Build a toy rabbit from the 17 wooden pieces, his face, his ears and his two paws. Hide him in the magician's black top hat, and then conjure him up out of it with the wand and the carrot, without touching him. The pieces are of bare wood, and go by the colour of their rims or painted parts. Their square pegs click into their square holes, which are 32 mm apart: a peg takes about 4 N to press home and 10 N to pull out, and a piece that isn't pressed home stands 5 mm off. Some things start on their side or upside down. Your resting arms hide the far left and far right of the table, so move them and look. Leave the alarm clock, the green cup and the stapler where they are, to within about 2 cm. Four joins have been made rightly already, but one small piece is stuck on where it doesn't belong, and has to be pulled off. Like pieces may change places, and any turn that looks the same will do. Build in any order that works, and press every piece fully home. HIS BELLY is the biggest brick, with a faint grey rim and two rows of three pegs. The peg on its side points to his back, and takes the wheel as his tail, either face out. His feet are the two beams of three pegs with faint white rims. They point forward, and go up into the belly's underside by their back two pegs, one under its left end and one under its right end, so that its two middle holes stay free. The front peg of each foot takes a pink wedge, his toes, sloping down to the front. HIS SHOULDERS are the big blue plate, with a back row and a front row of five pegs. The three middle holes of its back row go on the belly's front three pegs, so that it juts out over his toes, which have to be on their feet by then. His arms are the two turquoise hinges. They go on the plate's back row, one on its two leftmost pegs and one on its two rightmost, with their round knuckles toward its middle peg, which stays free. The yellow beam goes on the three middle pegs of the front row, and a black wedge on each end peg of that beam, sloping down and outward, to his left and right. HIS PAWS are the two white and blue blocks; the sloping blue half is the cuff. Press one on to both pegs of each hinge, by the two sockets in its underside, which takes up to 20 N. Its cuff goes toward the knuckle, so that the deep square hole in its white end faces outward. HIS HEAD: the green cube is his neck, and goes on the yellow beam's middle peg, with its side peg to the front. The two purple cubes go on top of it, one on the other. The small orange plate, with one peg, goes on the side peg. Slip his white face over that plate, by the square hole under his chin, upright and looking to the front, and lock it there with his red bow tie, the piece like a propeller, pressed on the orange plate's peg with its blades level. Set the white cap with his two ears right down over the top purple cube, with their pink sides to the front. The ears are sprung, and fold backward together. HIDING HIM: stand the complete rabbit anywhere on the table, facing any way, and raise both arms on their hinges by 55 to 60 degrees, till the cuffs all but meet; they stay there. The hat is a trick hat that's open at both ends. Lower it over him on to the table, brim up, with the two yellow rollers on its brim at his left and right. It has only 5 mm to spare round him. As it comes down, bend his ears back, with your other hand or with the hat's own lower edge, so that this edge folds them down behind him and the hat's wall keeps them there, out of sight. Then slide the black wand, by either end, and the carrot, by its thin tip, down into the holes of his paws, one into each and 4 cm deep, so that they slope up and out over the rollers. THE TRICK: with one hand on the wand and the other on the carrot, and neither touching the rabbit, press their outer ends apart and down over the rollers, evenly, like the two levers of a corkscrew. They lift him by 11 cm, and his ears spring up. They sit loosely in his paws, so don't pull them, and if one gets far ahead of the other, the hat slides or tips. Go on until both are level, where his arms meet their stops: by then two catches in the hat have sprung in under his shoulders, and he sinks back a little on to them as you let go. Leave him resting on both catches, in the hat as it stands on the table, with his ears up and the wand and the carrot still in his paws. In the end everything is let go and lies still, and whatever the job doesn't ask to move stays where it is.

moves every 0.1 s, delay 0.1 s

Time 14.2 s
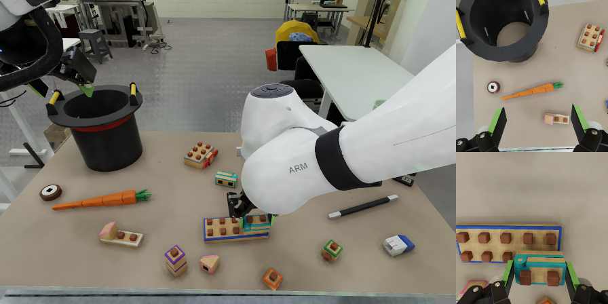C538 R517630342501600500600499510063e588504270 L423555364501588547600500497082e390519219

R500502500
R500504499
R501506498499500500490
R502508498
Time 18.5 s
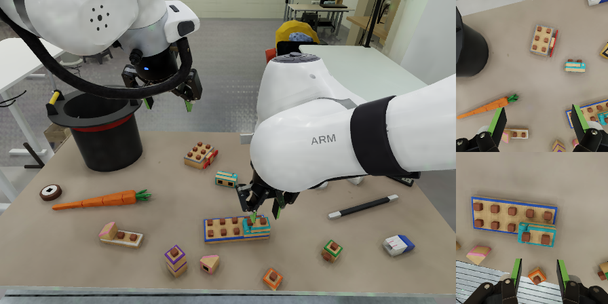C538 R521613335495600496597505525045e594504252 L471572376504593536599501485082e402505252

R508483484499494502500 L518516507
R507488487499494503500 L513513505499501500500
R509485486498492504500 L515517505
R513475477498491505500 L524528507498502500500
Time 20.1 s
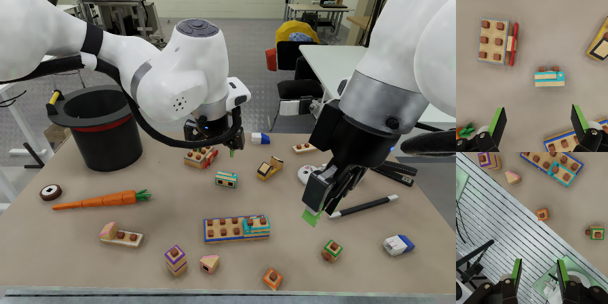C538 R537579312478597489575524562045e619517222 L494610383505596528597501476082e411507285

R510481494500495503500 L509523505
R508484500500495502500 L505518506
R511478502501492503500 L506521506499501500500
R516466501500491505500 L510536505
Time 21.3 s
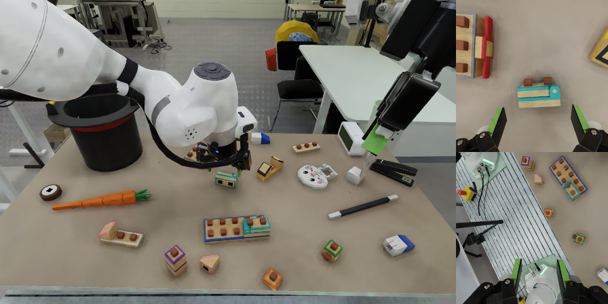C538 R549551323465592482544533583045e626513232 L499627385507596525596500474082e415513298

R496496532502491505500
R493501534501491506500
R491501534501491506500
R492500531501492506500
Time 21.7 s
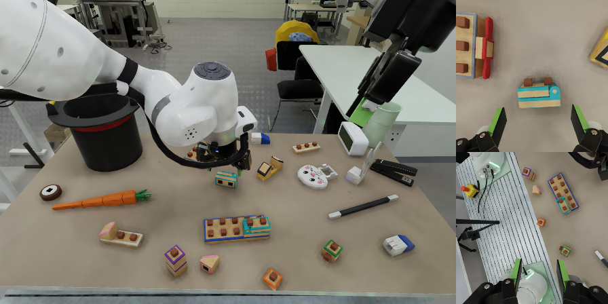C538 R547550337460589479530534589045e623508243 L499627385507596525596500474082e415513298

R492502527502493505500
R494501520502495504500
R494504514501496503500
R493506510501496503500
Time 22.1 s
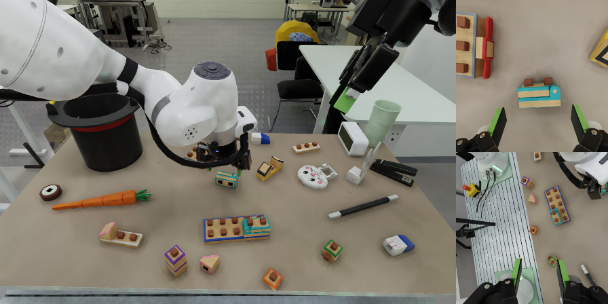C538 R545551346457587478520533592045e620505251 L499627385507596525596500474082e415513298

R493507509501497503500
R494505508
R496504506500498502500
R496504506500497502500
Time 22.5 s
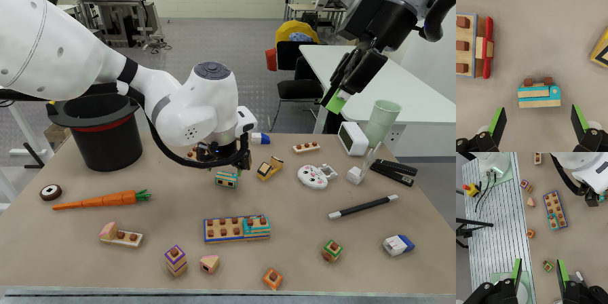C538 R543554349455586477516533593045e618505254 L499627385507596525596500474082e415513298

R496504506
R495503506501498501500
R495502505
R498502503
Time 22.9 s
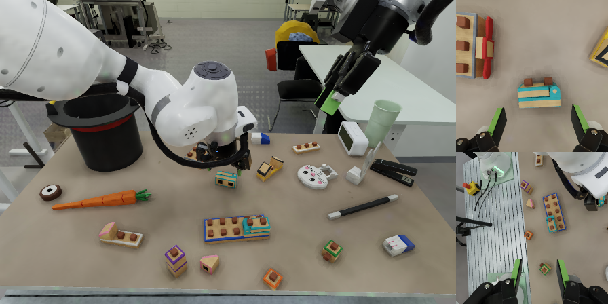C538 R541555351455586477513532594045e617504256 L499627385507596525596500474082e415513298

hold
hold
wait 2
L500509501
L501518503500501501500
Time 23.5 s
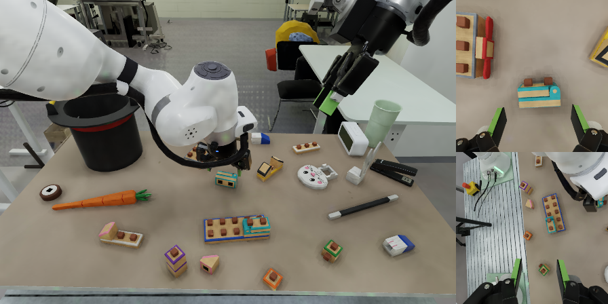C538 R541555351455586476513533594045e617504257 L499628385507597525596500474082e415513299

L502523505
L504520506
L502512506
L501510504
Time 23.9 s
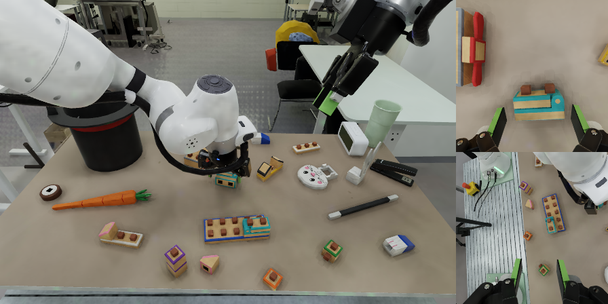C538 R541555351455586476513533594045e617504257 L500636387506597525596501473082e417516303

L501508503
L502507502
L502503502500500500460
L501501502500500500460
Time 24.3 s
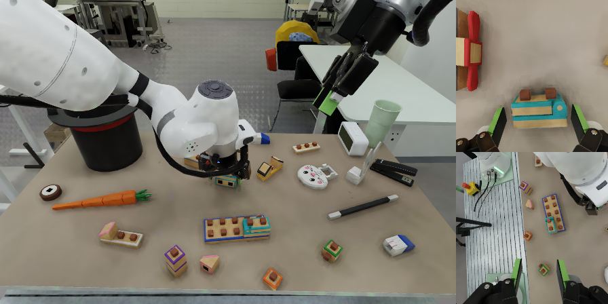C538 R541555351455586476513533594045e617504257 L500638387506597525596501473079e417517305

L501501501500500500460
L500501500500500500460
L500502500500500500460
L500502500500500500460
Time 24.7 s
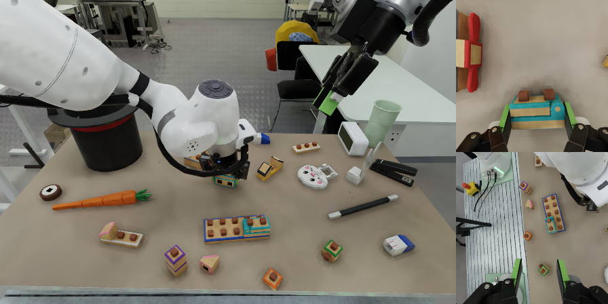C538 R541555351455586476513533594045e617504257 L500638388506597525596501473064e417517305

L500502500500500500460
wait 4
L500498500
L500494500
L500486500
L500478500
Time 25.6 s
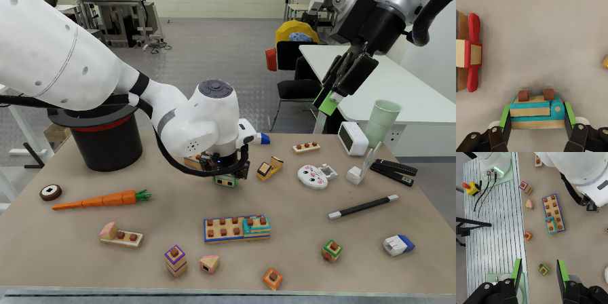C538 R541555351455586476513533594045e617504257 L500636388507597525596500473064e417516304

L500475500
L500477499
L500487500
L499495500
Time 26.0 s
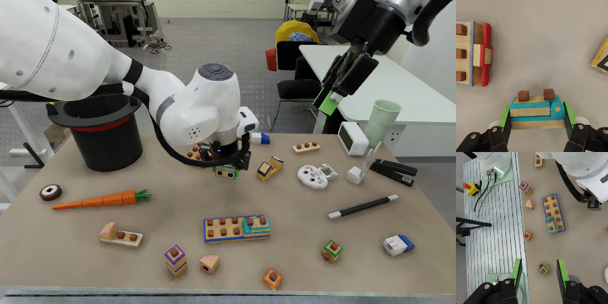C538 R541555351455586476513533594045e617504257 L500628388506597525596501473064e416514301

L500500500
hold
L501498500
L500498500
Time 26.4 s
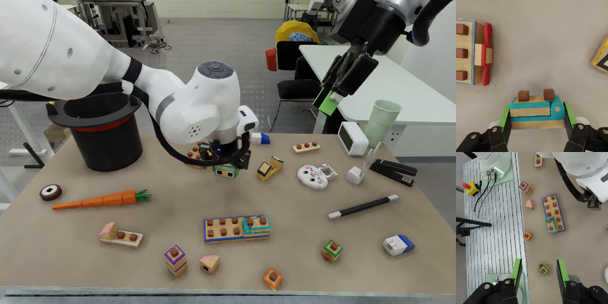C538 R541555351455586476513533594045e617504257 L500628388506597525596501473064e416514300

L500498500
hold
hold
hold
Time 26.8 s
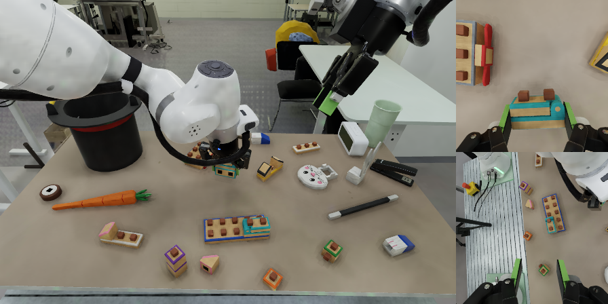C538 R541555351455586476513533594045e616504259 L500628388506597525596501473064e415513298

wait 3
R502496511497500501500 L499487498504500499490
R505493523493501502500 L499474496507500498490
R507491532491500502500 L498464494509500498490
R506491531491500501500 L499466493509501499490
R505490525492500500500 L500473496508501498490
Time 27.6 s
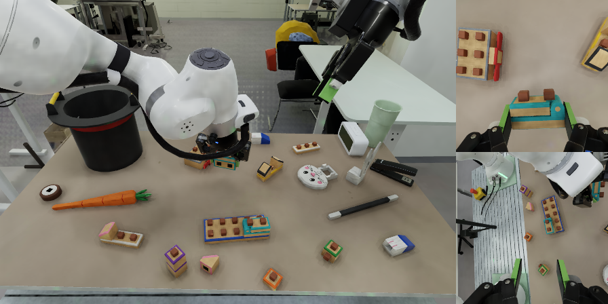C538 R543553362452582468514543589045e609503270 L500614386509593536596501472064e413509289

R499492525492500501500 L499473494508500498490
R492495528492500501500 L498469493509500498490
R489497530492500501500 L499467492509500498490
R485499527491500500500 L499468489509500498490
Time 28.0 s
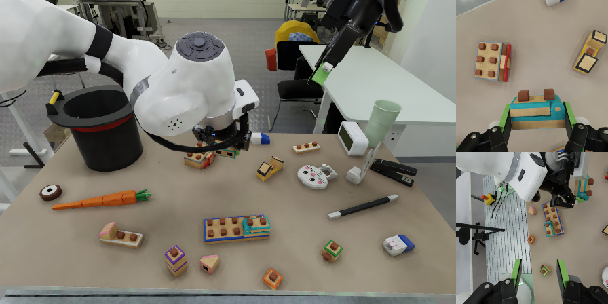C538 R541552374451577459513553584045e598506286 L499601383512587547596502472064e410506277

R481499524491500501500 L498470489509501498490
R478501522491500501500 L498469488509501498490
R476503519491500500500 L498469485508500498490
R475503515491500500500 L498470484509500498490
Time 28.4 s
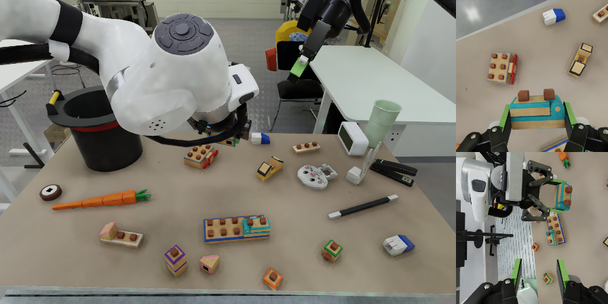C538 R532554383449570450513564576045e587514303 L499588378515580558596503471064e406504264

R474504513491500500500 L498471484509500498490
R472508507491500500500 L497479479509500498490
R471510501490500500500 L497485475509501498490
R472509498492500500500 L497490475509501498490
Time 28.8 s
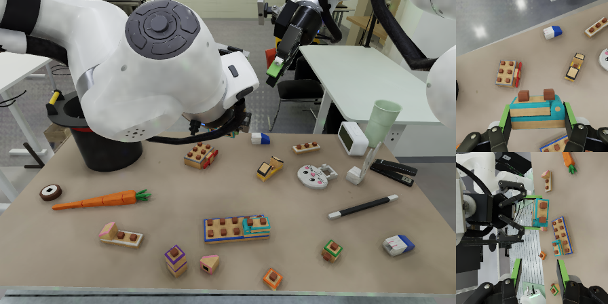C538 R519558386449563441513573567045e581522314 L498578370517572568596505471064e402505251

R474509494492500500500 L497494488505500499490
R476510490491500500500 L500498499
R477511488491499500500 L502500504
R486507493495500500500 L502499502
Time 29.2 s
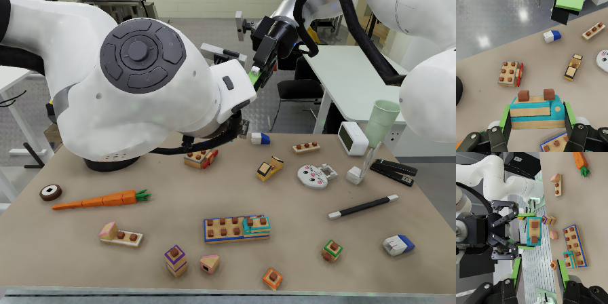C538 R508563383450555433512581557045e578526318 L496577366517569571596506471064e401507244

R492504493497500500500 L501498500
R493502491498501500500
R491506489497500500500
R492506492
